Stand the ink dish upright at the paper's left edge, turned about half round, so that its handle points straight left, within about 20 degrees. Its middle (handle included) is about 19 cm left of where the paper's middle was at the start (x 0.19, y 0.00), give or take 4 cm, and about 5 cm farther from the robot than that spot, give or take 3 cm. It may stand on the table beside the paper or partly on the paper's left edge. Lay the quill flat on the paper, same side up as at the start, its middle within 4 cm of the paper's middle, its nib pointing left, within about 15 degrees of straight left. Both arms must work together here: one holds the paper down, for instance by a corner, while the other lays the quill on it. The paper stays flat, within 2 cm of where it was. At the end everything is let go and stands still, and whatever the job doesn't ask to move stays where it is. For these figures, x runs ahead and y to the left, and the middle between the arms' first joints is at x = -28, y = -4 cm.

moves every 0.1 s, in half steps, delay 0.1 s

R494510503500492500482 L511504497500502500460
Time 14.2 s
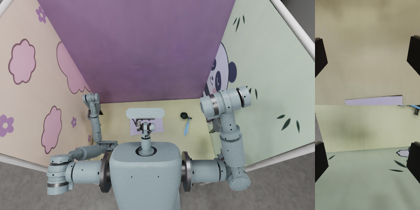C560 R590761358498600501500499600088e563610320 L386802388500600499501501600088e407779324

R491518508501486499482 L523508495500502500460
R480540517500472497494 L550518488500504500460e496516473
R470558523500458497500e520528556 L572524483500506500460e498522463
R464570526499452499500e523536567 L585532476500510500460
R458574526499450501500 L595532478500510500477
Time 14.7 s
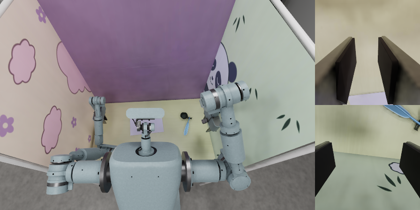C560 R584774363498600500472499596071e565616331 L401807385500600499507501600003e409782318

R461574526499450499500 L599534476500510500500e516518459
R461574526500450497500 L601534475500510500500e502518462
R461576529500448497500 L595534475500512503500
R460576528499448499500 L597532476500510500500
R461576529499450499500 L598532475500510500500e508508476
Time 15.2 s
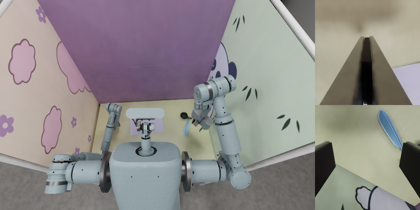C560 R572796372498600499428500569071e563633349 L429816379500600500517500598000e415785308

R463576528501450499500 L601534475500510500500e495508483
R464572526501450499500 L587532478500510500500
R466568525500452497500 L581526480500510500500
R474548519500466497500 L557518487e490502504
R484530512500478500500e495528515 L537512492e471502516
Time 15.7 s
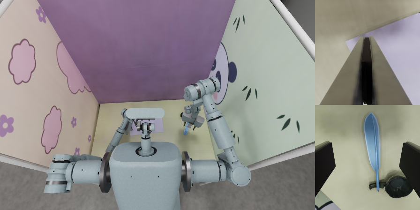C560 R563812377499600499408500539071e558646358 L450823373501600499525501597000e417786305

R496512507500490500500e505510509 L510506499
hold
R503496503
R503496503
R503496503
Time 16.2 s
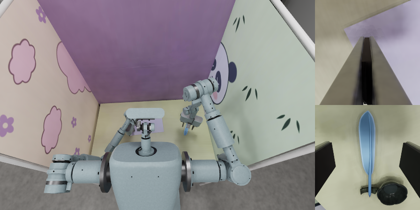C560 R562814378499600499406499535071e557650360 L451824373500600499525501597000e414786307

hold
R503512506501498499485 L501504501
R504528510501500499485 L501508501
R505556514499500499494 L500518500e460504513
R508574520 L499528499e449506516
R507570513 L493532501
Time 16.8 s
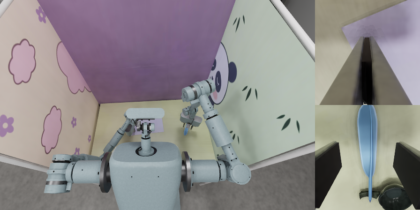C560 R564825382500600499406500535057e556659364 L450828374500600499524501597000e409787308

R506558506501500499500 L497532500
R501536501 L500522500e472502508
R500520497 L499514499e467500515
R500508500 L494506503
hold
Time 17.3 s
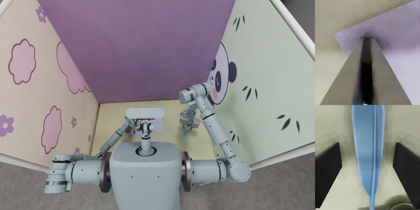C560 R564832383500600500406500535057e556667367 L450832373500600499524501597000e403787309

hold
hold
hold
hold
hold
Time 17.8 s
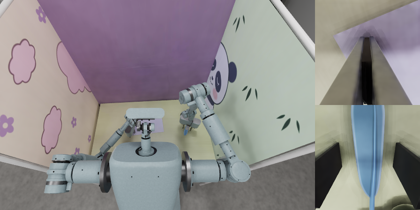C560 R564832383500600500406500535057e555667367 L450832373500600499524501597000e403787309

hold
hold
R500500500500500500477 L500502500
R500500500500500500477 L500504500
R500500500500500500492 L500506500
L500506500e477498514
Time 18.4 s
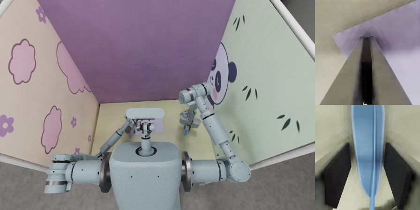C560 R564832383500600500406500535035e555667367 L450833374500600499524501597000e402787310

L500506500e473496515
L500500500
L500500500
hold
hold
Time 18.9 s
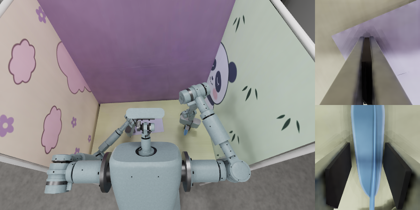C560 R564832383500600500406500535035e555667367 L451833374500600500524500597000e400787311

R500500500500500500495 L500500500500500500505
R500500500500500500495
R500500500500500500489
R500500500500500500489
R500500500500500500489
R500500500500500500495
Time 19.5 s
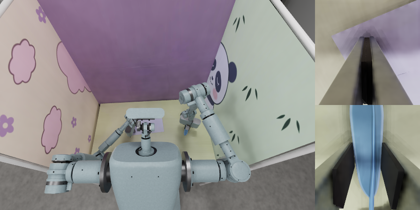C560 R564832383500600500406500535028e555667367 L451833374500600500524500597000e400787311

R500500500500500500495
R500488500500500500495
R500474500500500500505
R494454503500496500500
R487438504500492500500
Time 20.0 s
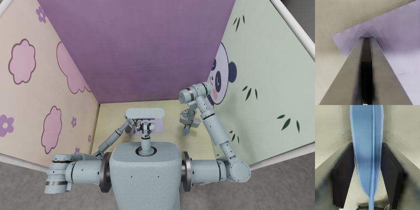C560 R563828383500600500406500534028e555664365 L451833374500600500524500597000e399787312

R466452508500478500500 Le484496510
R449472510500464500500 Le481496512
R435488510499456501500
R428496511499452501500e489500494
R425500511499452501500
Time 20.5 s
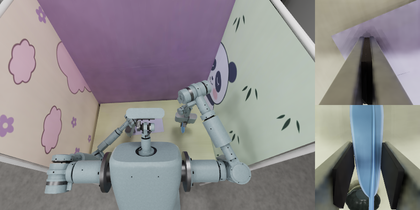C560 R548821385500600499400500497028e552658362 L451833374500600500524500597000e397786313

R425502511499452501500
R425502511500450500500
R425500509500450500500
R425500509499452501500 Le490498507
R425502511499452501500 Le489498508
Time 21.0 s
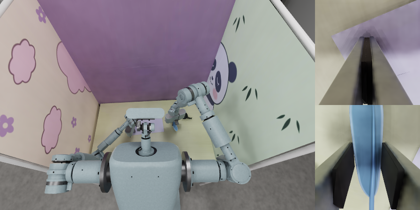C560 R531820388500600499410500457028e552661363 L451833374500600500524500597000e397786313

R425502511500452500500
R423502510499452499500e514538517
R423502510497450500500e515544519
R422502508497452503500
R425502509499452501500
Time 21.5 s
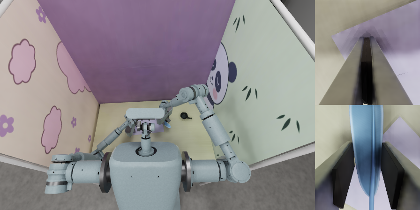C560 R510820392502600498443499418028e552672366 L451833374500600500524500597000e396786314

R425504509500452500500
R423504507500452500500e497560511
R425502509499452499500e501570513
R425504509497454500500
R426506507499454501500
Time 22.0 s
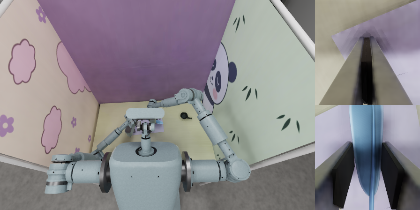C560 R493821395504600499481500402028e550685367 L451833374500600500524500597000e396786314

R443518505500466500500
R459532501499478501500e500586500
R479544498499488501500
R489550494
R500538497
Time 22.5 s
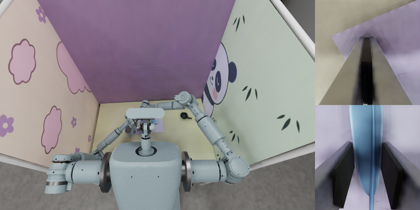C560 R484830395504600499500499400028e549702367 L451833374500600500524500597000e396786314

R500524497e510544499
R499510499e511532500 Le490498507
R499506496 Le490498507
hold
hold
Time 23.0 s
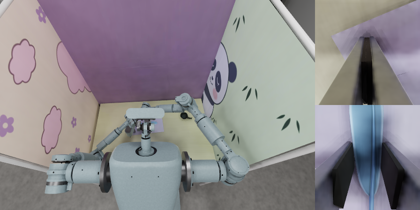C560 R483832395504600499500499400028e549708367 L451833374500600500524500597000e395786315

hold
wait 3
R500498500500500500540 L500500500500500500490
R500498500500500500540
R500486500500500500540
R499474499500500500524e517504506
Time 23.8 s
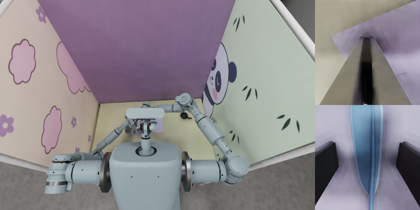C560 R483830395504600500501500400082e552707368 L451833374500600500524500597000e395785315

R514458503500502497509e531494512 L500490500
R530446508499506496500 L500482500
R563458514500510492500 L499466501499504499500
R590472521502514487500 L497452500500508497500
R607482525499516484500 L494454500500522494500
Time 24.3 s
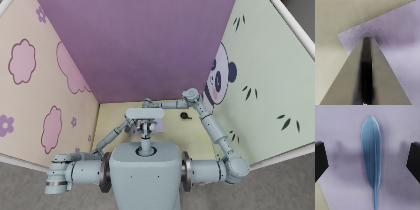C560 R495822397510599499494499400088e559702371 L450827373500600499527501596000e394785317

R613488525497518483500e555488514 L490462498499532493500
R616490525497520483500e556492512 L484470498497538494500
R614492523499520484500 L482476498496544493500
R614490523499518484500 L482476498496546493500e484494512
R616490522496518484500 L482476498496544493500e493494510
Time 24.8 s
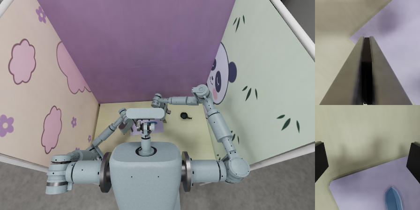C560 R528819403526596493475499403088e573699374 L446818372506600493564501577000e388781323

R616490522495518483500 L486476497495542491500
R614490523495518483500 L482476498494544494500
R607492522495518486500 L480476497493544496500
R603492520496518487500 L482476498493544496500e504490518
R573494516497512491500e516490502 L483476500494542497500e512492513
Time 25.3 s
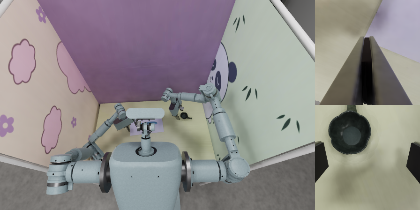C560 R557817408537591483460499408088e582697374 L441812371507598484590501544000e385778328

R545496509497508494500e503490500 L489478497493538496500
R521496505 L490484498494526497500
R506500503 L493490501499516499500e516500502
R500500500 L497496500500508500500e517504495
L504498499
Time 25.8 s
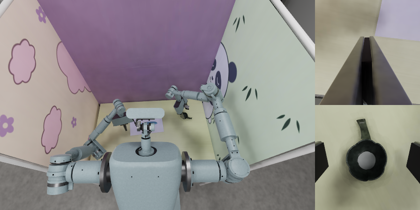C560 R561816410538591481457499410088e584697374 L439809371505598480596500527000e387777330

hold
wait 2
R500510500
R499520501
R499538501
R499552501
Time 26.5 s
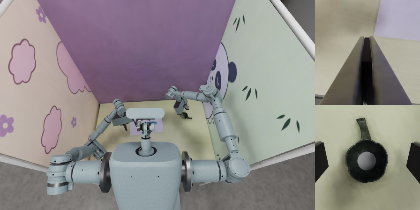C560 R561821410539590481457499410088e582701374 L439809371505598480596500527000e388777330

R497550500
R499544499
R499532499
R499520499
R500508500
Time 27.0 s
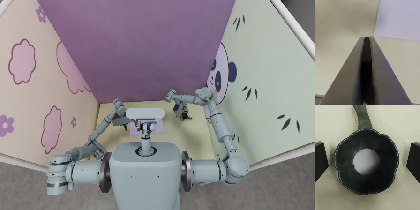C560 R561830410539590481457499410088e580707374 L439809371505598480596500527000e388777330

hold
hold
hold
R500500500501498501460
R500500500501498501460
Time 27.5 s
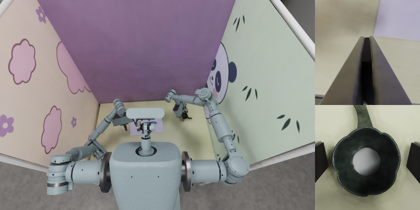C560 R560830410538590482458499409072e579708373 L439809371505598480596500527000e388777330

R500500500500500500464
R500500500500500500470
R500500500500500500470
R500500500500500500470
R499488499
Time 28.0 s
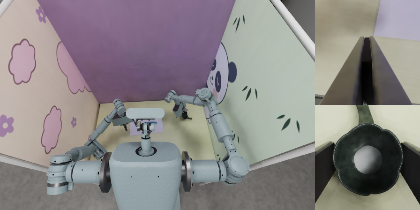C560 R560830410538591481458499409066e580707374 L439809371505598480596500527000e388777330

R500476500
R492458494500504500490
R482446484500508500490
R454460464500520500490
R430478445500530500490
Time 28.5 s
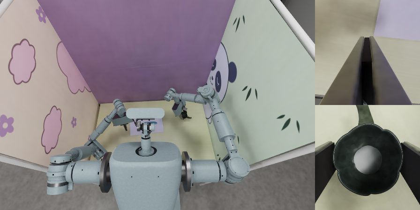C560 R556821406537591479450500413066e580702374 L439809371505598480596500527000e388777330

R415492432500534500490
R409498426500536500490
R408500422500538500490
R408500422500538500490
R407500423499536501490
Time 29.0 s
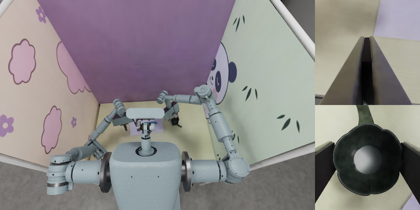C560 R533819386528590467423501436066e573701374 L439809371505598480596500527000e388777330

R407498423499536501490
R408498422500538500490
R408500422500538500490
R409502423499536501490
R412502426499536501490
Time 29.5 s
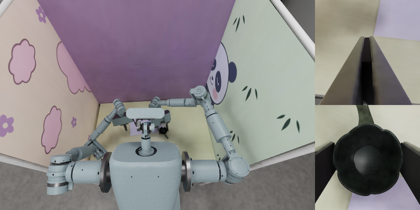C560 R506820364512590459404500471066e566703372 L439809371505598480596500527000e388777330

R433514442500526500490
R454526458500518500490
R476538478500510500490
R493546493e499552493
R497536497e506548494
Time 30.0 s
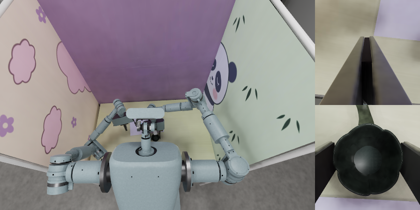C560 R496827357507591459402500482066e562707371 L439809371505598480596500527000e388777330

R497522494
R499510499
hold
hold
hold
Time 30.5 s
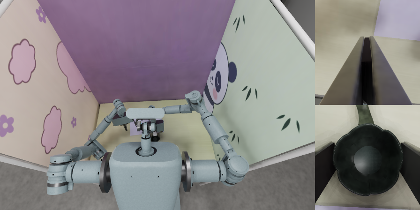C560 R496830357507591458401500483066e562712370 L439809371505598480596500527000e388777330

R500500500500500500523 L500500500500500500540
R500500500500500500523 L500500500500500500540
R500484500500500500515 L500500500500500500540
R500470500e518494505 L500500500500500500540e523508489
R512450513e530482510 L500500500500500500539e529510486
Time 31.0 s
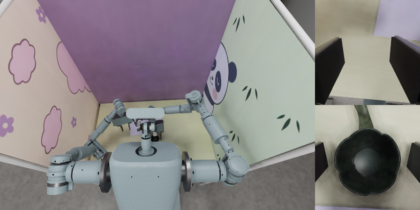C560 R496827356507590458402500482088e564710371 L439809371505598480596501527068e388777330

R525436523499498501500 L504500499499500499520
R549442550500492500500 L513502496
R569456569501490501500 L527502493
R582464579501490501500 L561502486e562506487
R588468582501490499500 L587502480e581506486
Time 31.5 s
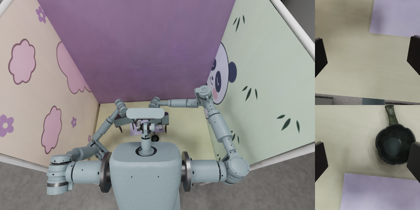C560 R511814369510590458403499474088e574703373 L446809370505598480596501527088e396778328

R586470584501490499500 L607502475
R586470584500488500500 L609502475
R582470579500490500500 L611502474
R578470575500492500500e523472500 L611502474
R557478553500494500500e511476500 L612502475
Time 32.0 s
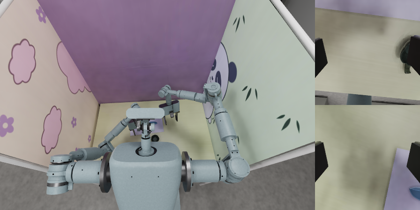C560 R533806390514590459407498464088e583698374 L474811363505598479596500527088e414777327

R538486536501496499500 L609502475e568478501
R517494517 L589516480e548482501
R504498504 L568528487
L537528492
L516524496
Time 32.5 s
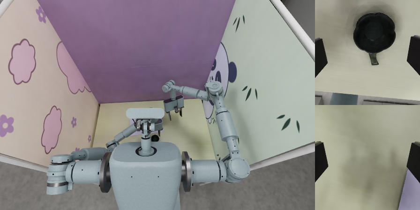C560 R538805395515590460407499463088e585696374 L495817358506598479596500527088e425773327

L504512499
hold
hold
hold
L500496503
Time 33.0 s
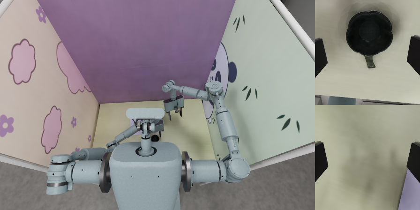C560 R538805395515590460407499463088e585696374 L495819358505598479596500527088e426774326

hold
hold
hold
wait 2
L501514499
L504528499
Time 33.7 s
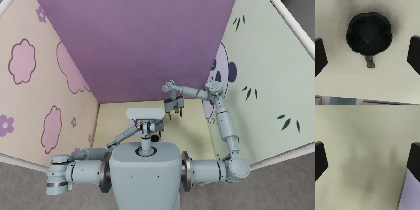C560 R538805395515590460407499463088e585696374 L496819358506598479596500527088e426774326

L503546497
L503558497500502500500
L500546497
L497528497
L499512499
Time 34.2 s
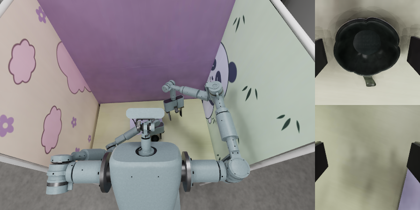C560 R538805395515590460407499463088e585696374 L497830358506598479596500526088e425775324

L499504499
hold
hold
L500500500500500500460
L500500500500500500460
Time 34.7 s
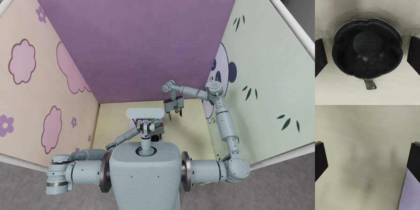C560 R538805395515590460407499463088e585696374 L496830358506598479596500526072e424776324

L500500500500500500463
L500500500500500500470
L500500500500500500470
L500500500500500500470
L500488500
L500476500
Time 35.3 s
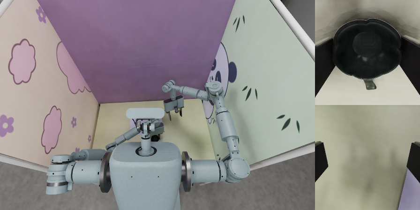C560 R538805395515590460407499463088e585696374 L496830358505598479597500526066e424775325

L494460506500504500490
L490448510501510499490
L476460524501524499490
L460478533500536500490
L445490541501542501490
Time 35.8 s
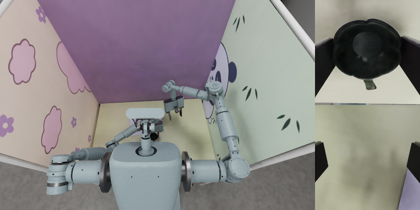C560 R538805395515590460407499463088e585696374 L491821361502598479600500509066e423773329

L441496546501546501490
L440498547501548501490e475486529
L441498548501548501490e481488521
L444500543500546500490
L441500546500546500490
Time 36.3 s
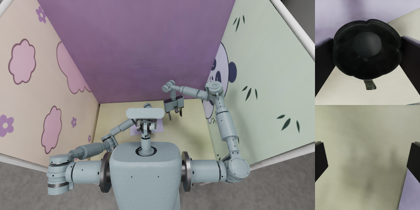C560 R538805395515590460407499463088e585696374 L476820373493598480593500464066e415769338

L440500547501548501490
L440498547501548501490e483496508
L441498546501546501490e490504498
L445500541500546500490
L441500543500548500490
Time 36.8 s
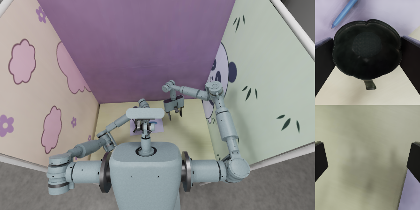C560 R538805395515590460407499463088e585696374 L461820384484598485567499425066e408767342

L440498544501546501490e483504497
L443500544501546501490e485506495
L445500544500548500490
L441500543499546501490
L440500544499546501490e472506497
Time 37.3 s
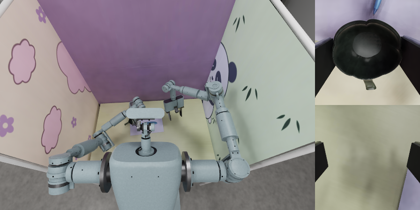C560 R538805395515590460407499463088e585696374 L444820397479598494522499402066e399767343

L444502543500546500490
L444502540500544500490
L454514530501534501490
L471526522501522501490
L483538511500512500490e508520476
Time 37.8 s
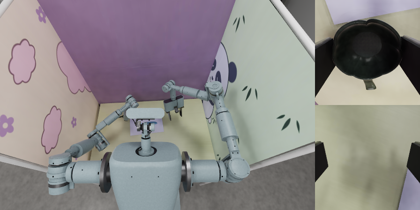C560 R538805395515590460407499463088e585696374 L433822405478598502491500400066e393768342

L493544504e525528468
L503538494
L501524496
L500510500
Le511506492
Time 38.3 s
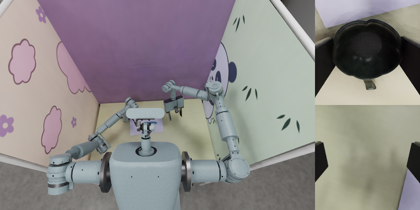C560 R538805395515590460407499463088e585696374 L432830406479598502490500401066e395771338

Le510506493
hold
hold
hold
L500500500500500500523
